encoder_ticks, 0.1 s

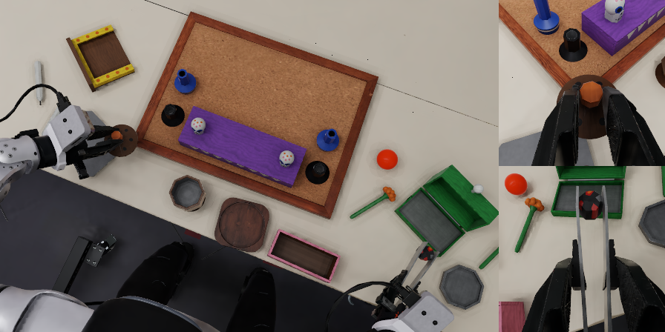R joints 34 -51 -33 -44 90 36 -34, 215 -289 90, 78 -15 -61, -30 -94 -15, 31. L joints 16 85 3 -5 -63 7 -38, 268 252 96, 62 -53 -58, -65 -76 2, 17. Camera 147 -46 849, 21 8 -97, 37 -93 0
2430,1470,1675,1552,3075,2463,1663,31,2235,3016,2083,1990,1334,2128,1619,17

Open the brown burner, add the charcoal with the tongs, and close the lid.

2458,1476,1668,1537,3021,2467,1790,18,2220,3014,2070,2009,1339,2123,1607,0
